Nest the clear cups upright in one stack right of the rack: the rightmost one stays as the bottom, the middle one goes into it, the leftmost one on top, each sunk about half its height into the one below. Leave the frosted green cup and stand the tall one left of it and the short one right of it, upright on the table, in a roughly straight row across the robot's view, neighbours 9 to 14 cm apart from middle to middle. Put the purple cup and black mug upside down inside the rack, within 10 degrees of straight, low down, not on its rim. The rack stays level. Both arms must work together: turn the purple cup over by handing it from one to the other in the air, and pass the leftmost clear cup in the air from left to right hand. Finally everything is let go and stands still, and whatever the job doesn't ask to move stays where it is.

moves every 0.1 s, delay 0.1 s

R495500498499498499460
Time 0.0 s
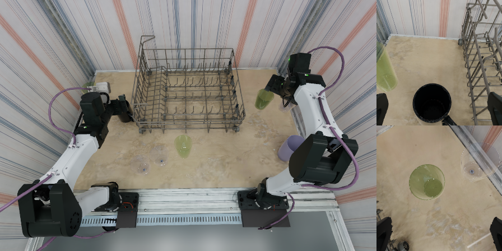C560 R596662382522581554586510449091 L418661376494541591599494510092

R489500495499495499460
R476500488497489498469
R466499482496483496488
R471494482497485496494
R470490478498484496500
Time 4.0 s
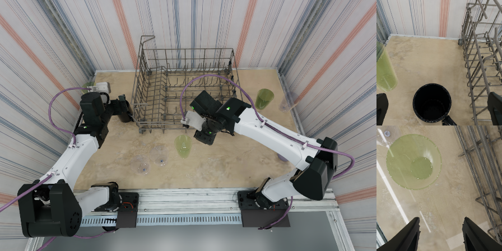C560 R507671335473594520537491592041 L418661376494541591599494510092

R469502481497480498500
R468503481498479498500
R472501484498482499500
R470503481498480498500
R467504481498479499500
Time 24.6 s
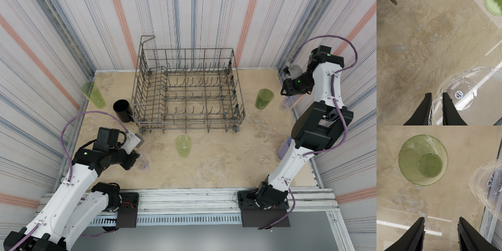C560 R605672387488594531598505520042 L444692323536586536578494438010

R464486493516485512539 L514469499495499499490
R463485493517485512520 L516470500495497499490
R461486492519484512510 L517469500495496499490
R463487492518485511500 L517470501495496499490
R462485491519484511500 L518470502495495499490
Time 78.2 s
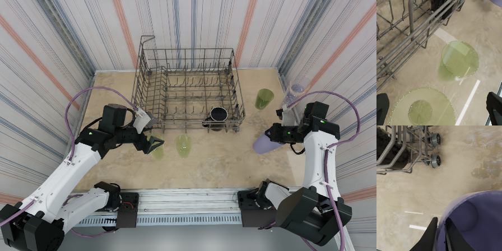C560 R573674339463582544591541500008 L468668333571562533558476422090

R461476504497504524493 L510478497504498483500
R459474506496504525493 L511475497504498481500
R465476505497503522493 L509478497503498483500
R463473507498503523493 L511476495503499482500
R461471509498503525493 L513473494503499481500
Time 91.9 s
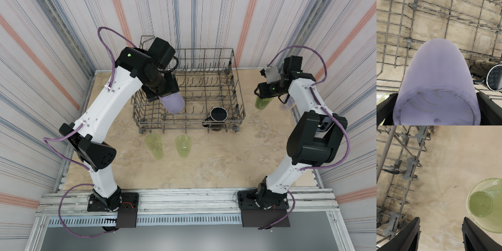C560 R579675393475582551595510530040 L477646366515592535594475524069

R521513509498497488500 L495524492491498509490
R519513507498497489500 L494523492492499508490
R517511507498498491500 L494521493492499507490
R517511507498498491500 L494521493492499507490
R518510508498498491500 L495521493492499507490
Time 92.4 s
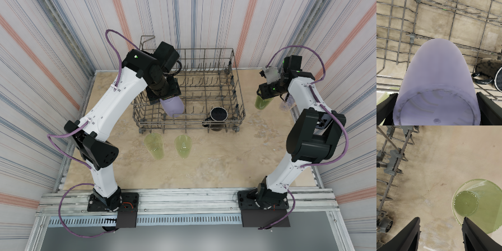C560 R583677395482585550594500534040 L478650366512594531595480525069

R517511508498499492500 L496521493492499508490
R515510507498499493500 L495520492492499507490
R512509505498500495500 L494517492493499507490
R511507506498500496500 L492514493494499506490
R510507506498500497500 L492513493494499506490
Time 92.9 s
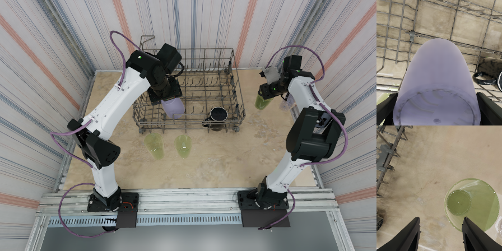C560 R585678395485586550593495536040 L479652366511595529595481525069

R510507506498500497500 L492513493494499506490
R508507503498501498500 L493513493494499506490
R505505500 L493512494494499506490
R502502500 L495509495496499504490
L497505496498499503490
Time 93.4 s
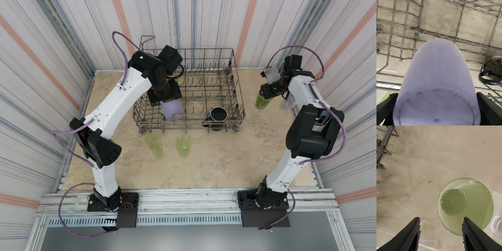C560 R587680397488587549593493535040 L477655365507596526595486526069

L499500498
L500498499
L500497500
L500497501
L500497501
L500497501
L500497501
L500497501
L501498501
L501498501
L501498500
L500498501
L500498501
L500498500
L501498500
L501498500
R499504502 L499498500
R498509505 L499498500500501499490
R496519510 L497499501
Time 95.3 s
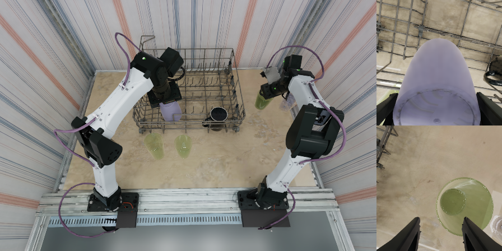C560 R587681397488587548593493535040 L477656364505597524596488527069

R494527516 L497500501499501499490
R494531517 L497504501497501499490
R494532515 L497508502497501500490
R494530511 L498513504495501501490
R493527509 L500519504494501501490
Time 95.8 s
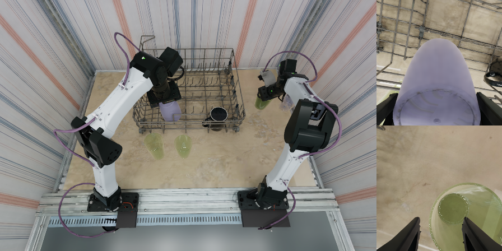C560 R588691401488588547593494535040 L476656364505597524595489528069

R494521507 L502526506492502503490
R494517505 L503531507491502503490
R495511504 L504535508491502503490
R494509503 L505534508491502503490
R494508501 L505533508492502502490
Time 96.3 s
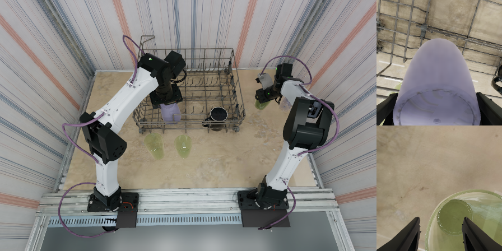C560 R587696403488587548593494535040 L477663366500598518596494529069

R494508500 L505535508492502502490
R494508499 L505533507493502501490
R494508499 L505532507494502500490
R495507499 L505532505496502500490
R498503500 L504533503496502499490
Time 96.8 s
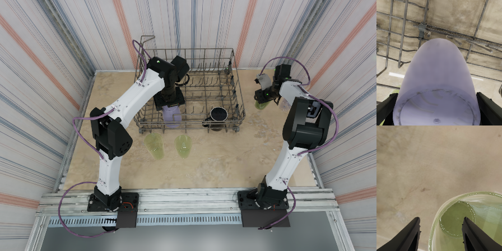C560 R586697403488587548593494535040 L478672368497599514596499529069

R500501501500500499460 L502530500495501500490
R501500501500500499460 L502524499496502499490
R500495500500500500484 L501517499496502499490
R499490500500499500491 L500516497495502500490
R498480495499498500491 L500512497496502499490
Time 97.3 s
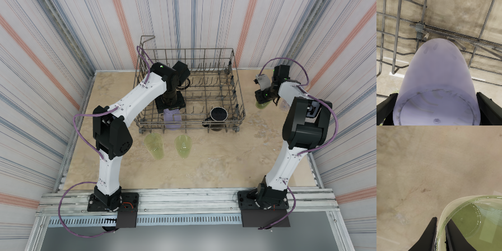C560 R586698403489587548594493535009 L478677369496599512596500529069

R497469490499497500492 L500511497496502499490
R493466476498492499492 L500511497496502499490
R490462466499488499492 L500511497496502499490
R489461467501488499492 L500511497496502499490
R486465461501486499492 L500511497496502499490
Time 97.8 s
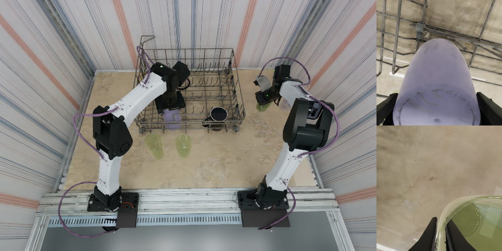C560 R585695397488589543592494538009 L478678368496599512596500529069

R484472457501484500492 L500509498496501499490
R483478455499483500492 L501506499
R482478454500482501492 L500505500498500500516
R481477454501481501492 L501505500499500500516
R482478455501482501492 L500504500499500501514
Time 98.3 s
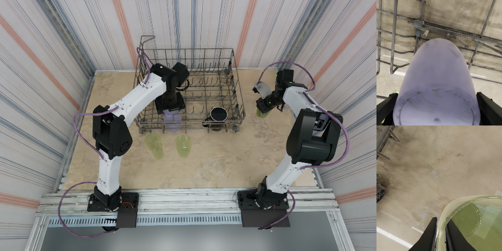C560 R581692383483591538585494552009 L478679368497599510596500528076

R481479454502482502492 L500500501
R481481453502482502492 L499494500
R481484454502482502492 L499489500500500500500
R481484453502482503492 L498474499503500499500
R480485453502482503492 L496463496504500498500
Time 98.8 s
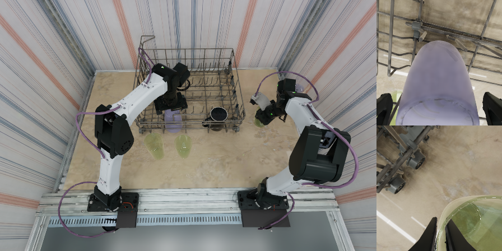C560 R575690366477591533574494567009 L479680369497600510596500528083

R481487454502483503492 L495459494504500497500
R479488453503482503492 L493452490506500496500
R477490453503480504492 L490446486508500495500
R477490455503481504492 L490443485510500494500
R473491455503479505492 L489437482514500492500
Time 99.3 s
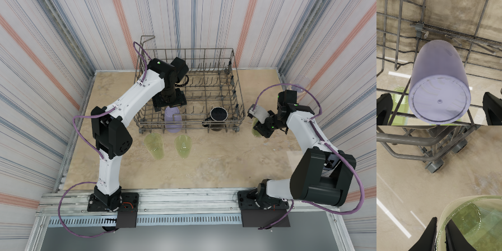C560 R571689352472591531563493578009 L478672368499599513596497527083

R470492454504478505492 L487438480515499491500
R471493458504479505492 L488448479513499492500
R465493460504477506492 L489457481513499492508
R461494462504475506492 L490464483513499492508
R467494469503479506492 L494472488511499493500
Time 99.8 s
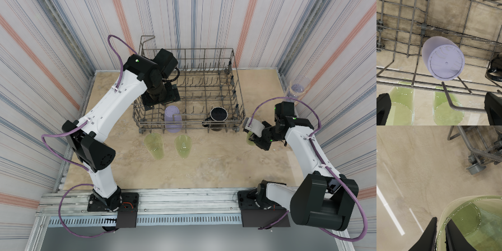C560 R561690338464590526542490590009 L473655360508596526595485526090

R464493473502478507492 L498475495510499494500
R460492477501476507492 L501480500508499495500
R451492478500473507492 L501486500506499496500
R448492480499473507492 L501486499506499497500
R462493486499480506492 L500486499506499497500
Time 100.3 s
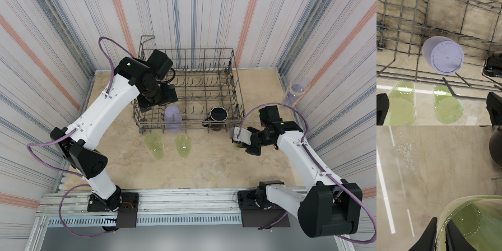C560 R546691330456589514512491599009 L472652359511595529595482525090

R463491491499483506492 L500485499506499497500
R460487496501483506492 L499488499504499498500
R459485498502483506492 L500494500
R462485499502485506492
R468485499502489506492 L500501502
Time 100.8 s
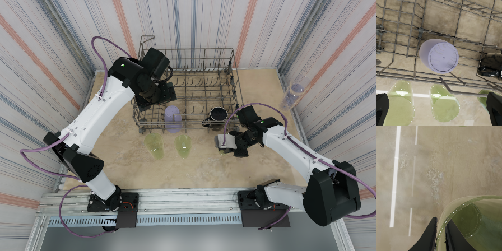C560 R532693326455589500488494599009 L472648359514593534594477525090

R472485498501491506492 L500501502
R475485498501492506492 L500501502
R478485499501493506492 L500501502
R481485500501495506492
R483485500501495505492
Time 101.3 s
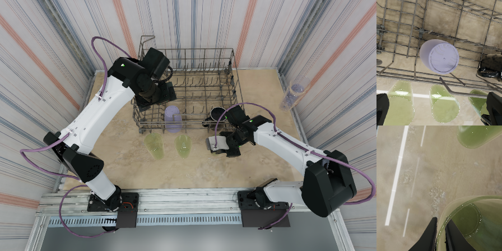C560 R526694325454589496480494598009 L472648359513593534594477525090

R484485499501496505492
R484485499500495505492
R484485499500495505492
R486485500500496505492
R489485499501497505492
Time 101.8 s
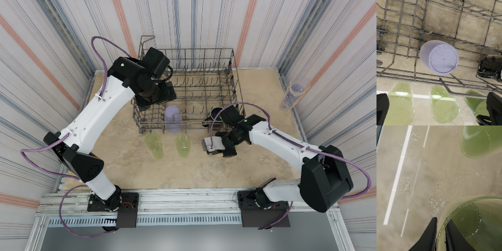C560 R522694325455589493474495596009 L472648359513593535594477525090

R492485500501498505492
R493485500500499505492
R493485500500499505492
R493485500500499505492
R494487499500499505492
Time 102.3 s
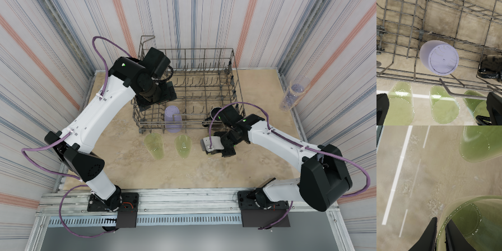C560 R521693325454589494474493596009 L472649360513593534594478525090

R496491497499499504492
R499494496
R500495497
R500496498
R501497498
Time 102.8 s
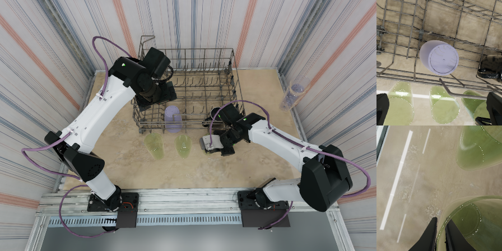C560 R519690325450586493473493596009 L472649360513593534594478525090

R501498499
hold
hold
hold
hold
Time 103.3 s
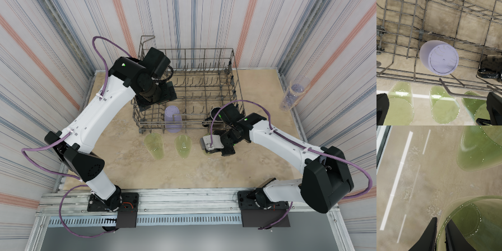C560 R519690325450586493473493596009 L472649360513593534594478525090

hold
R500502501
R500504501
R500510501
R500515501
R501521500
R501526500
R501525500
R500523501
R500520500
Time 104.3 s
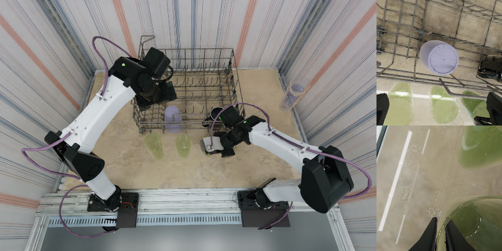C560 R519693325450586493473492596009 L472649360513593534594478525090

R500518499
R501516499
R502516499
R502516498498500497492
R502516498498500497492
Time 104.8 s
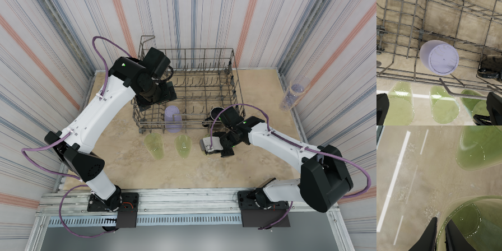C560 R519694325449586494473491596009 L472649359513593534594478525090

R502513498
R502508500
R501503501501500499523
R501502501501500499523
R502502500500500499518
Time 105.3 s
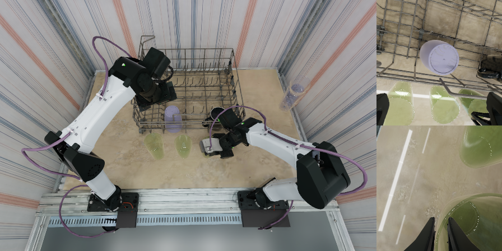C560 R519697325450586493473492596031 L472649359513593534594478525090

R503502499
R503502498
R502502498
R502497498
R502492498
R502478498
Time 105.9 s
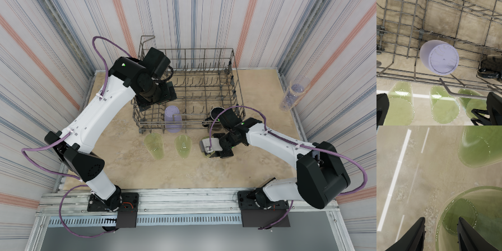C560 R519697325450586493473492596031 L472649359513593534594478525090

R503464498
R506451496
R510445492
R513453487501499500540
R514464485500500500540
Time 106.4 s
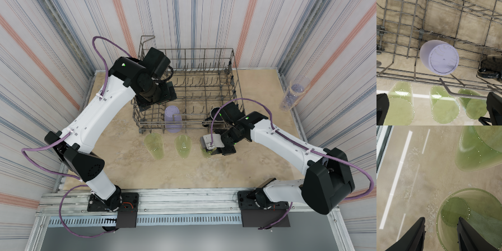C560 R520686325450587494473492596041 L472649359513593534594478525090

R512478489499500499540
R509484492499500500521
R505486497500500501511
R503486500
R501485501502500502500
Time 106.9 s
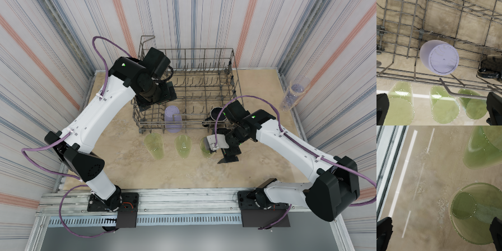C560 R523682321452587491472495596090 L472649359513593534594478525090

R500485501503500502500
R500487501503500502500
R501492500
R501497500
hold
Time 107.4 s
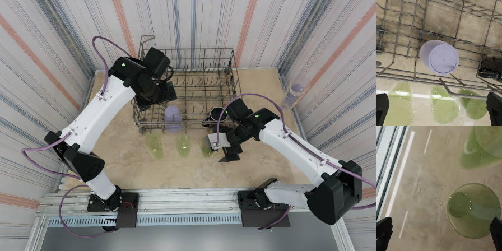C560 R523679321451587493472492596090 L472649359513593534594478525090

hold
hold
hold
R501498504501503501460
R504497507502505501460
R512493515504512501469
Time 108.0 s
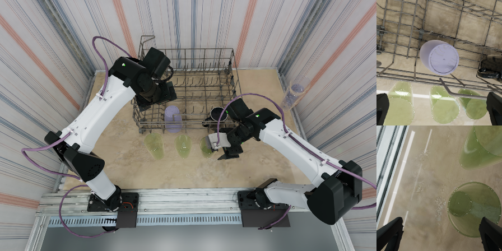C560 R524679322451587494473492596061 L472649359513593534594478526090

R518490522506517501489
R524488527508523500495
R527488530509525500500
R530488532509527499500
R531488534510528500500
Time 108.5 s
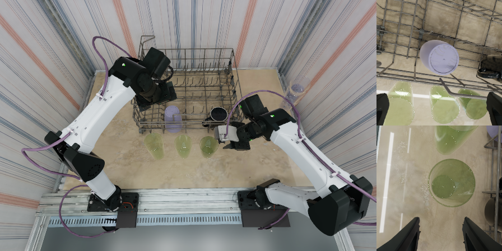C560 R532674329450586511495484599041 L472649359513593534594478526090

R531487535511528499500
R532486536511528500500
R533485537512528500500
R535484539512529500500
R536482540513528500500
